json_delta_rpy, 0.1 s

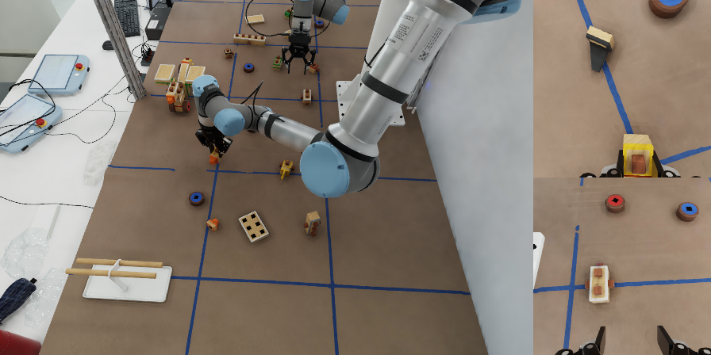R 306 -85 81, 3 39 -92, 100 -7 1, 65. L 599 351 55, 0 0 -100, -93 37 0, 31. Camera 385 1124 1007, 2 -57 -82, -100 -4 0

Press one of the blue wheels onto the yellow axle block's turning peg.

{"right": {"position": {"x": 23.8, "y": -12.9, "z": 2.3}, "rotation": {"roll": -2.6, "pitch": 0.6, "yaw": -2.2}, "grip": 0.75}, "left": {"position": {"x": -12.2, "y": 0.4, "z": 3.9}, "rotation": {"roll": 0.0, "pitch": 0.1, "yaw": 6.6}, "grip": 0.00}}
